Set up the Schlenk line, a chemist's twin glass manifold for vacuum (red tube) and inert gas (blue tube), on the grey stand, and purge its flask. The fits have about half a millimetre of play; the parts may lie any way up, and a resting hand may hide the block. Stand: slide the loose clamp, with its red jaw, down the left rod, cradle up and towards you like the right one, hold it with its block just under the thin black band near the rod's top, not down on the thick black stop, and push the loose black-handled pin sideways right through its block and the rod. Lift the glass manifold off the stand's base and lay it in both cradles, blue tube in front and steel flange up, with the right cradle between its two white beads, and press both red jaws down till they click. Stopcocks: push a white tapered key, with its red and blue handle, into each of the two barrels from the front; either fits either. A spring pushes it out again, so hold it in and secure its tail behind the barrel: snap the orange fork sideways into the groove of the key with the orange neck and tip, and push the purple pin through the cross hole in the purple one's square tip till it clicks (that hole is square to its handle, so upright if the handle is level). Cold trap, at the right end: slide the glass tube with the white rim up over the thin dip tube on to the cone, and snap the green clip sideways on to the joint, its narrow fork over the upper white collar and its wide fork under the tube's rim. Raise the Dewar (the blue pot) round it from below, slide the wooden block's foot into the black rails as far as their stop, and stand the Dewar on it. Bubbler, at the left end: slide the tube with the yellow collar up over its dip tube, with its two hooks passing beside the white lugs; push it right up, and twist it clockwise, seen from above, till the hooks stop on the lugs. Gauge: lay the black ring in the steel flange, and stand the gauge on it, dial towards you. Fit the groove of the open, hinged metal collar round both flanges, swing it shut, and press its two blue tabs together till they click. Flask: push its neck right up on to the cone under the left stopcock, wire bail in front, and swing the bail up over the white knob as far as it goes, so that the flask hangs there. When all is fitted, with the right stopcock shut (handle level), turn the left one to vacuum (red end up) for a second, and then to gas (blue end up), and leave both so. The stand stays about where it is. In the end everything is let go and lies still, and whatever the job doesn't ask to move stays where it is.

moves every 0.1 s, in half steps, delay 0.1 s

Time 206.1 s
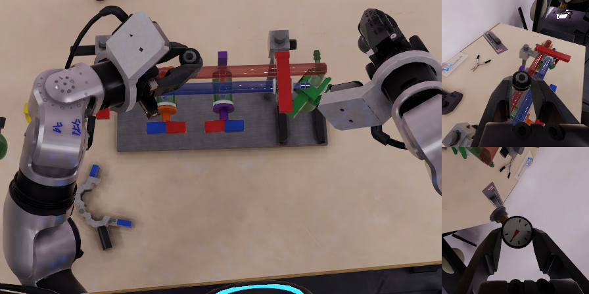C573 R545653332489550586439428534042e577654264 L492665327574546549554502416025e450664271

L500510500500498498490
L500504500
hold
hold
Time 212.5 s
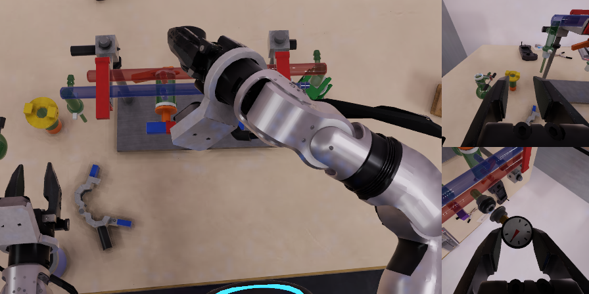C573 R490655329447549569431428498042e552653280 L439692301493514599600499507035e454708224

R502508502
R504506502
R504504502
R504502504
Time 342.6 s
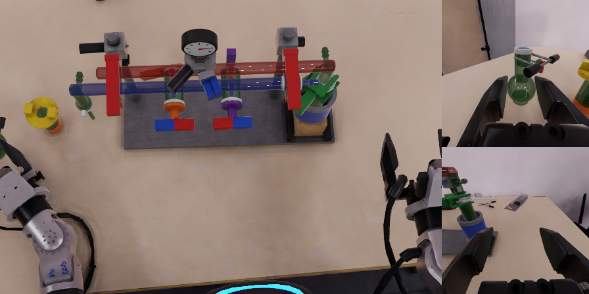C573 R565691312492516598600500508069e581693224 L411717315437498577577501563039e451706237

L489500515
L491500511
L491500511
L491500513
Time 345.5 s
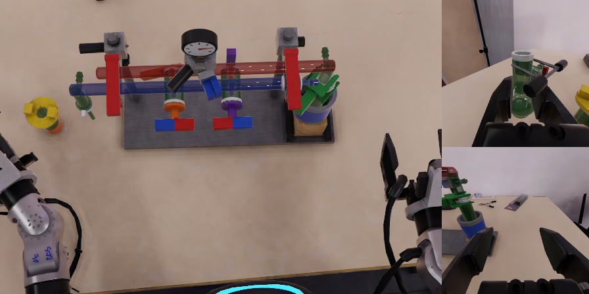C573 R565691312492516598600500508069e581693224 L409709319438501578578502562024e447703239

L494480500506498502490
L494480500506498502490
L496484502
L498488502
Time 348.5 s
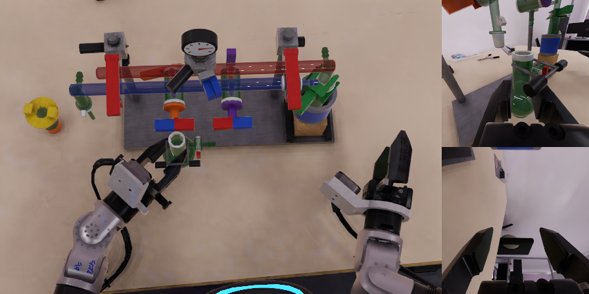C573 R564707314524505597501400504069e580692244 L486711314567498574574505433024e447703237

R496490502 L504502498
R496490502 L504502500
R496490502
R496492502
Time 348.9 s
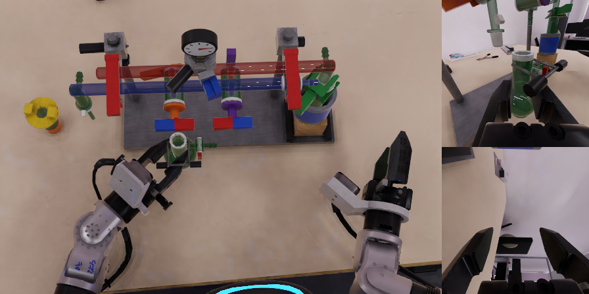C573 R564706314524504597500400504069e580692244 L486712314568499574574504432024e447703237

R498496502
hold
hold
hold
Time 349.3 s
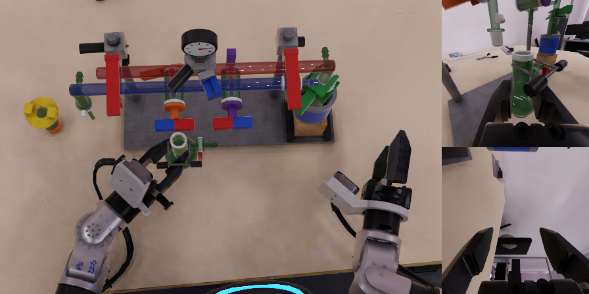C573 R563706314524503597500400503069e580692245 L487712314568498574574503432024e447703237

L499500516
L499500532
L497500540
L495504534
L496504528
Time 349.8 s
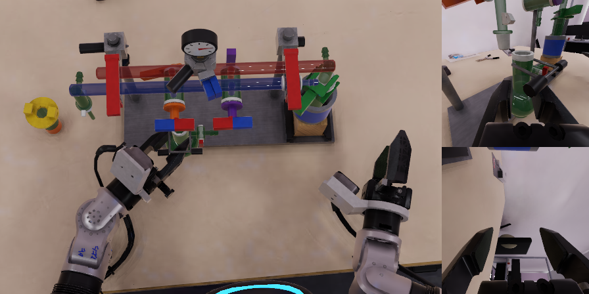C573 R563706314524503597500400503069e580692245 L487711320568498573574503432024e449703242

L497502516
L497500514
L499500514
L499496518
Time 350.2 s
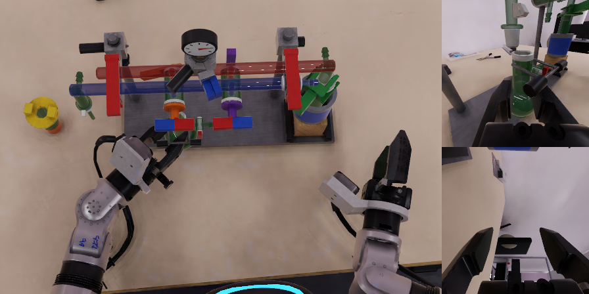C573 R563706314524503597500400503069e580692245 L486712323568499574574502432024e450703245

L499498518
L499498518500500498490
L499498514
L497498508
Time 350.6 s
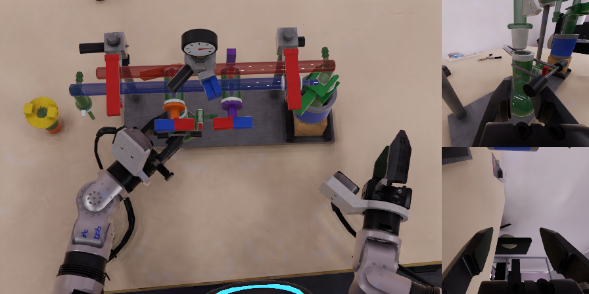C573 R563706314524503597500400503069e580692245 L487712326568499573573501432024e452702248

L496494504
L498492502
L500492502
L500492502
L500494502
L500494502
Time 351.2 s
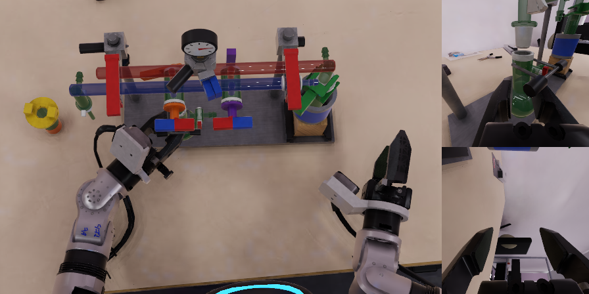C573 R563706314524503597500400503069e580692245 L486712326568498574574501432024e452702249

hold
hold
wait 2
L500492500
L500486500
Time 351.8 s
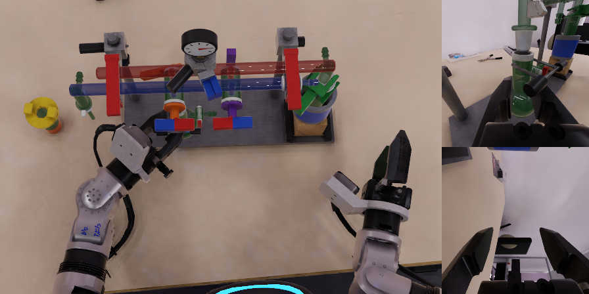C573 R563706314524503597500400503069e580692245 L486711326568498573573502432024e452702249

L500482500
L498482500
L498482498
L498482498
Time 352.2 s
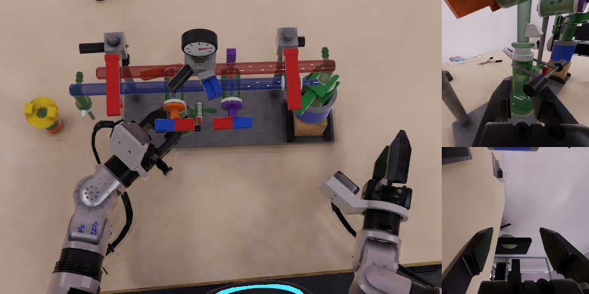C573 R563706314524503597500400503069e580692245 L486707326568497573573502432024e450701248

L498492498
L500496500
L500496500
L500496500
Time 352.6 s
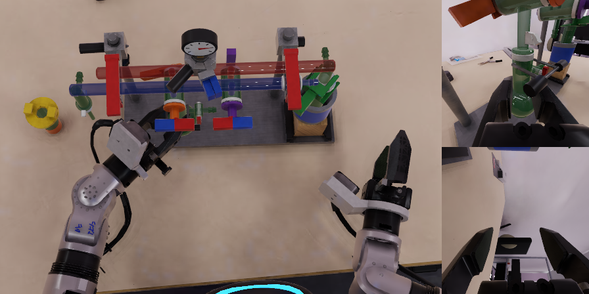C573 R563706314524503597500400503069e580692245 L486707326568499573573501432024e449701248

L500496500
L500496500
L500496500
L500496500
L498496500
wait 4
R472504496500490506460
R443508489499480510460
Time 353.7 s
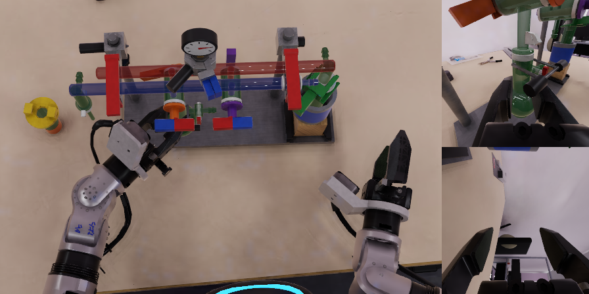C573 R563706314524503597500400503061e580692245 L486707326568499573573501432024e449701248

R409508489499468514460
R393508487501464514471
R381506488499460510484
R372506490499458508500
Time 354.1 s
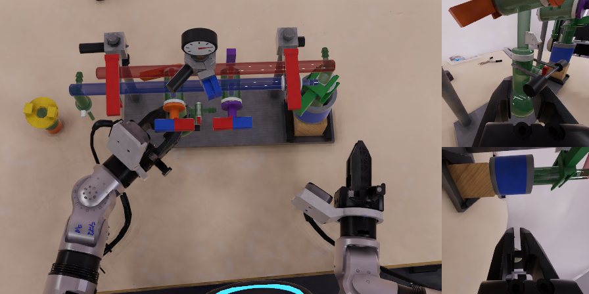C573 R548707313506503600508400503006e577694247 L486707326568499573573501432024e449701248

R376504492498458502500
R384508491498460500500
R382506493498460494500
R376504492498460494500
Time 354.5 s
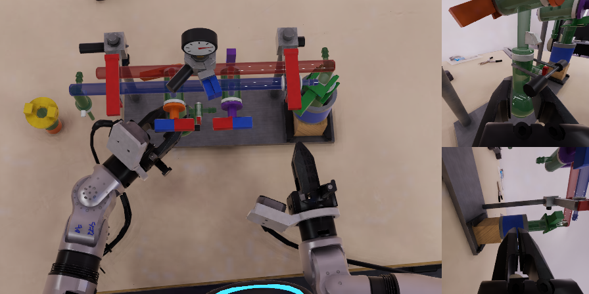C573 R523706313478502598510401504003e570696257 L486707326568499573573501432024e449701248

R380500494501460490500e450502544
R390504495501462488500
R408500499505468488500
R424498498505474488500
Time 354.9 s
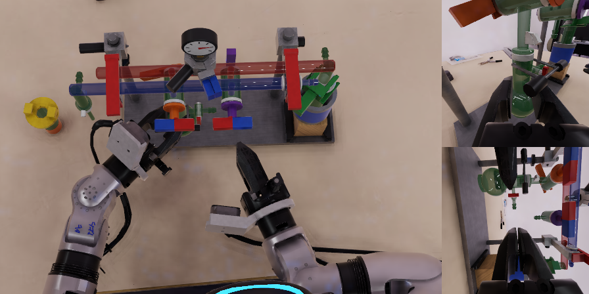C573 R504705312458502591505400504003e563696263 L486707326568499573573501432024e449701248

R446502498503482490500
R458502499501486492500
R478502500500492496500
R490500499
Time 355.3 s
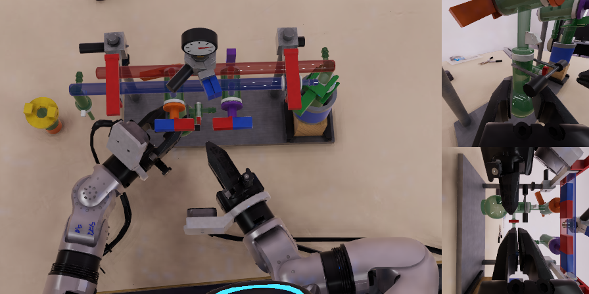C573 R495704312449502586500400502003e558694268 L486707326568499573573501432024e449701248

R496502500
hold
hold
hold
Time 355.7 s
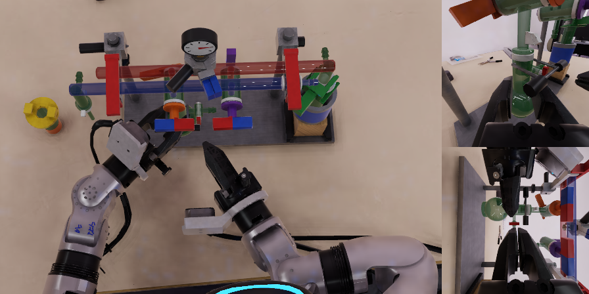C573 R494705312448502585499400502003e558694268 L486707326568499573573501432024e449701248

hold
R491500511
R484500525
R479502534
R481502539
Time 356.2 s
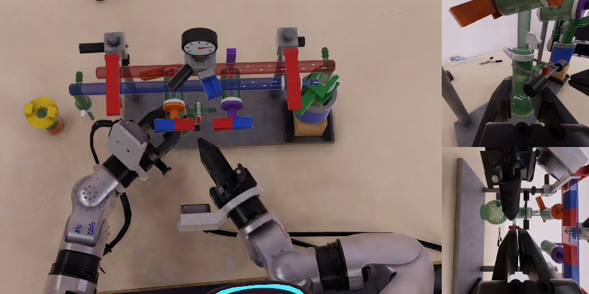C573 R492705315447502585499400502003e556694269 L486707326568499573573501432024e449701248

R488502529
R496500520
R501486510506504500500
R502472506512502501500
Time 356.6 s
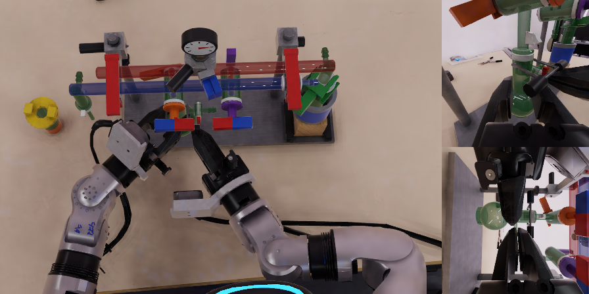C573 R490705319447502585499400502003e554693270 L486707326568498573573501432024e449701248

R501462510522502502500
R499456512528500502500
R501460518528502502500
R498466520524502502500
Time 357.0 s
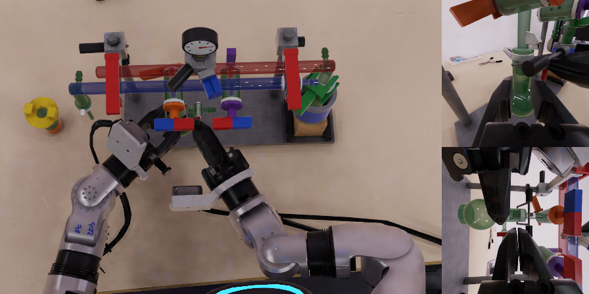C573 R490699321448491585499401490003e553693271 L486706326568498573573501432024e449701248

R501478512516500501500
R504486504510500501500
R509490491
R513494485
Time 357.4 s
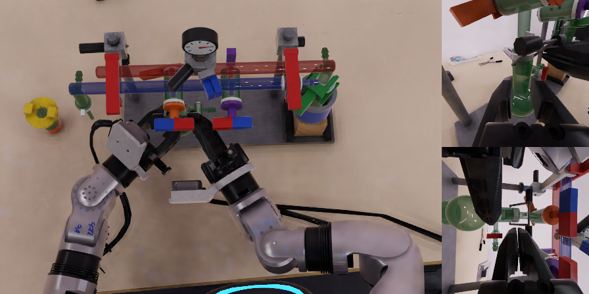C573 R490698322448486584499401484003e553692271 L486706326568498573573501432024e449701248

R512496481
R509498483
R505488484
R503478484
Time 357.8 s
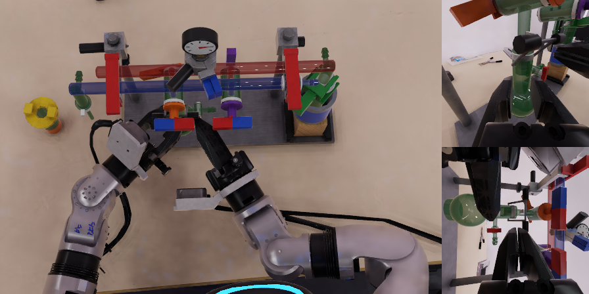C573 R492697319448486584500401483003e554693270 L486706326568498573573501432024e449701248

R501482490
R500488494
R502494500
R502494500
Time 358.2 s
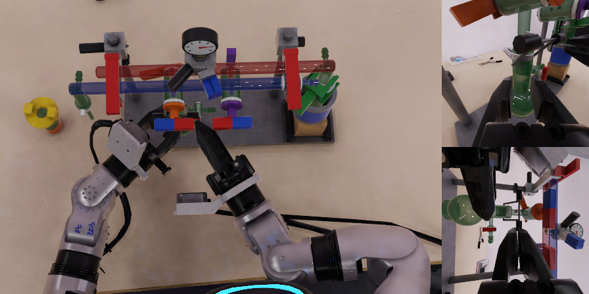C573 R492695318448486584500401483003e555692271 L486706326568498573573501432024e449701248

R500494500
R500494500
R500496500
hold
hold
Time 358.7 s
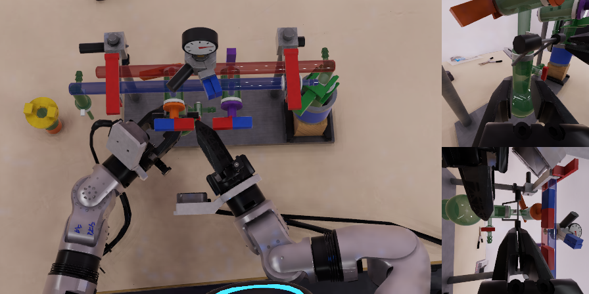C573 R492695317448485584500402483003e555692271 L486706326568498573573501432024e449701248

hold
R498494506
R495490510
R495488516
R498490520
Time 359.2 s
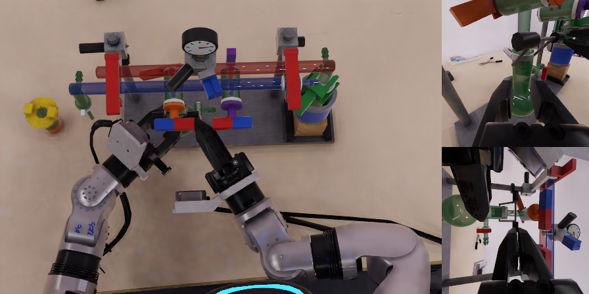C573 R491693318448484584500402481003e555691271 L486706326568498573573501432024e449701248

R498494520
R500498520
R503500518
R503502514
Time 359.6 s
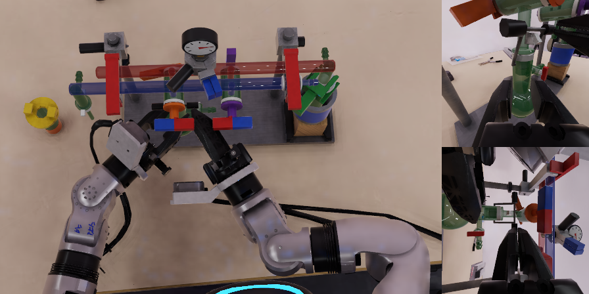C573 R491692321448484584500402481003e554690272 L486706326568498573573501432024e449701248

R503502508
R504504506
R504504502
R506504500
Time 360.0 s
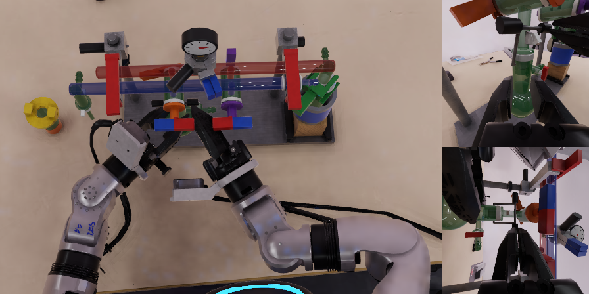C573 R491692322447484584500402482003e554690273 L486706326568498573573501432024e449701248

R508504495
R509506489
R509508485
R509508485
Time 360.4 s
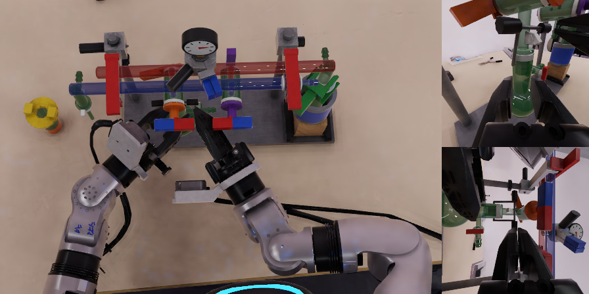C573 R492692321448484584500402482003e555690272 L486706326568498573573501432024e449701248

R507506491
R502506496
R502506500
R502506500
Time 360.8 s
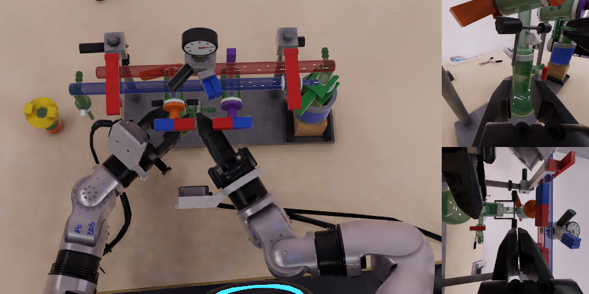C573 R493692319448485584500402482003e556690272 L486706326568498573573501432024e449701248

R502506500
R502504500
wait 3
L500500500500500502514
L500500500500500500512
L500502500500500500509
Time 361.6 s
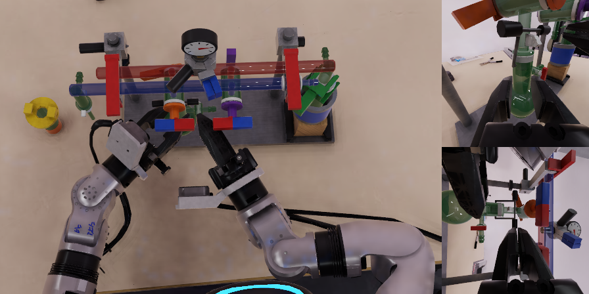C573 R493692319448485584500402482003e556690272 L486704326568495573573503432030e449701248

L498538496486500503500
L498538494486500503500
L500524496490500501500
L500512498
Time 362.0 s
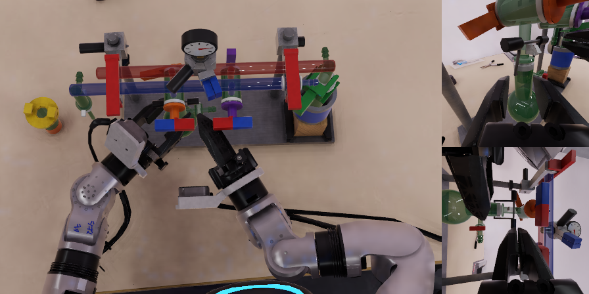C573 R493692319448485584500402482003e556690272 L486705326567496574574502433035e449701248

L500506498
hold
hold
hold
